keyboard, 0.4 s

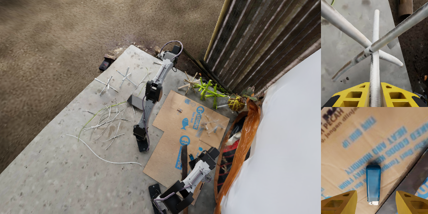R 229 1067 66, -2 100 0, -93 -1 -38, 40. L 52 989 778, -15 87 47, 74 -22 64, 10. Camera 1137, 0 92 40, 100 0 0

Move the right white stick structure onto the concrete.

R> x1 L> d1 x10
